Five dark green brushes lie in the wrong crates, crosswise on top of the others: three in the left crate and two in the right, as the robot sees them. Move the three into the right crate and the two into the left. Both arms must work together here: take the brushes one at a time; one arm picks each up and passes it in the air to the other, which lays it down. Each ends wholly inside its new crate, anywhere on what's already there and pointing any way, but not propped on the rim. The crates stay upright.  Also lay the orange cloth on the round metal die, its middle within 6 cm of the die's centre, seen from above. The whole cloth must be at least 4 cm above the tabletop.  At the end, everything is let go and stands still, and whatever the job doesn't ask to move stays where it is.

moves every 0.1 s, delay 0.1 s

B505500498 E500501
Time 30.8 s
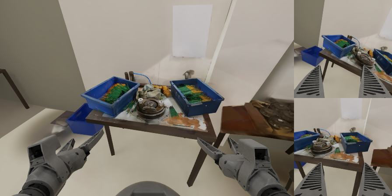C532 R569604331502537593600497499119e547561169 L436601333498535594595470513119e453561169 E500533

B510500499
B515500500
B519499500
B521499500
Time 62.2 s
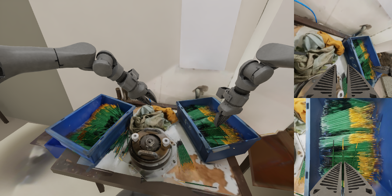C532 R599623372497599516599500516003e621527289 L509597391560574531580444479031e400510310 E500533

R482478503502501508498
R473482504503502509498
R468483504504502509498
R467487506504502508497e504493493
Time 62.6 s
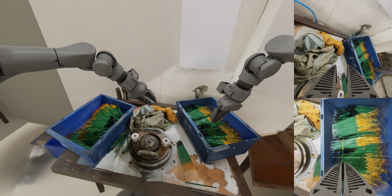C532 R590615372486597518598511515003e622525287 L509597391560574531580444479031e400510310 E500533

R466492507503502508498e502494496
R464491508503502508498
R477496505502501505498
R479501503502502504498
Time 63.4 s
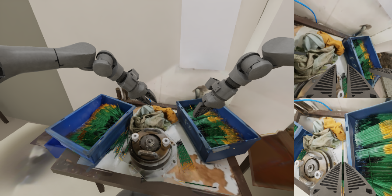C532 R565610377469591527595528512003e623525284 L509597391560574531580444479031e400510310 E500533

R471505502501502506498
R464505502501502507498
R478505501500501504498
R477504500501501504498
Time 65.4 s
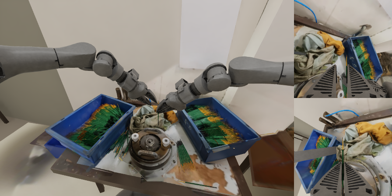C532 R513605381448576539584554507003e619530291 L509597391560574531580444479031e400510310 E500533

R490496500
R489492499
R485488498
R490490500
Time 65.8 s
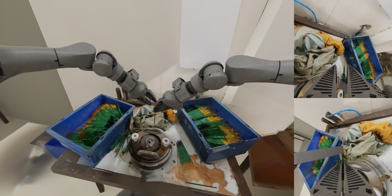C532 R508602380447575539583555506003e618530293 L509597391560574531580444479031e400510310 E500533

R496496501
hold
hold
L500500500500500500495
L500500500500500500495
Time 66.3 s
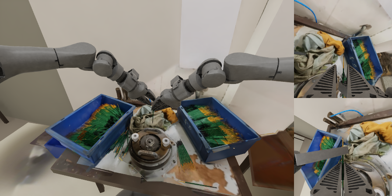C532 R507600380447575539583555506003e618529294 L509597391560574531580444479030e400510310 E500533

L500500500500500500494
L500500500500500500494
L500500500500500500494
L500500500500500500494
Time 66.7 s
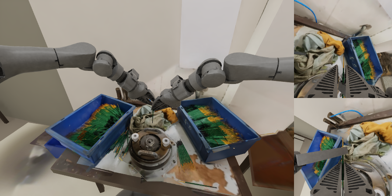C532 R507600380447575540583555506003e618529294 L509597391560574531580444479021e400510310 E500533

L500500500500500500494
L500501500500500500494
L500501500500500500495
L500501500500500500495
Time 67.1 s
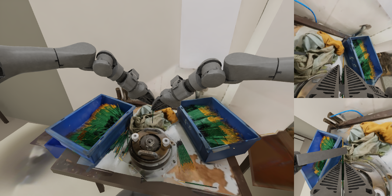C532 R506600380447575539583555506003e618529294 L510597391560574531580444479011e400510310 E500533

L499501500500500500495
L499501501500500501495
L498501501
L498501501
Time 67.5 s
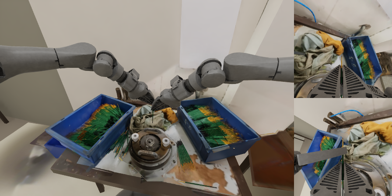C532 R506600380447575539583555506003e618529294 L510597391560574530580444479004e400510310 E500533

L498501501
R501499500500500501522 L498501501500500500507
R502499499500500501522 L498501501
R505495497500500500516 L489502499499501502500
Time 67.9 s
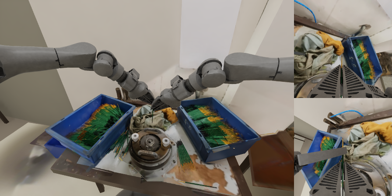C532 R507600380447575540583556506015e618529293 L510597391560574531580444479004e400510310 E500533

R506491493 L481502497499503504500
R505493494 L471501496499504506500
R502496496 L465501496499505506500
R501498496 L471500497499504505500
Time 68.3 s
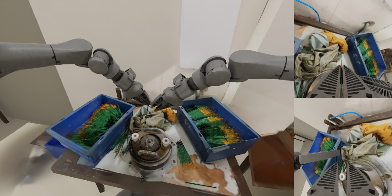C532 R509597379447575540583556506023e619528291 L501599390556578527582449476004e400508309 E500533

R500498496 L471501496499504505500
R500499496 L467502495499505506500
R501499496 L463503495499505507500e495500496
R500499497 L478501497500503504500e496502497
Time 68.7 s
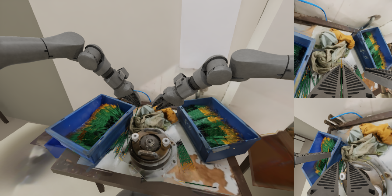C532 R509596379447575540583556506023e620528291 L488599389551583523585456471004e399506308 E500533

R500499497 L477506495499503504500
R500499496 L470507494499504506500
R501498496 L464506494499505507500
R500499496 L478502496499503504500
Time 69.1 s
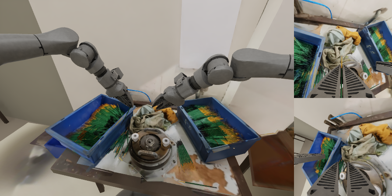C532 R510596379447575540583556506023e620528290 L477602388545587521587463467004e398506307 E500533

R500500497 L479503496499503504500
R500500497 L472506495499504505500
R500500497 L467507494499505506500
R499501497 L480504496499503504500
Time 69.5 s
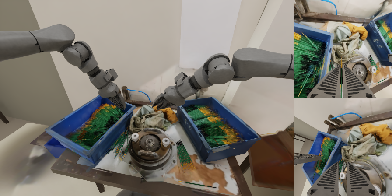C532 R510595379447575540583556506023e620528290 L465604387539590518588470462004e397505306 E500533

R498502498500499500505 L480508495499502504500
R498502499500500500505 L472511494499503506500e500492498
R498503500 L468513492499504506500e500491497
R499502500 L483501499500503503500
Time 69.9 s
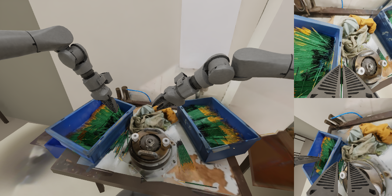C532 R510595378447575540583556506027e620528290 L454609385532594515588477459004e397504306 E500533

R500503501 L483506498500503503500
R499503502 L474515495500504506500
R499503502 L471519492499504506500e499497498
R500503502 L483512493498502503500e503492500
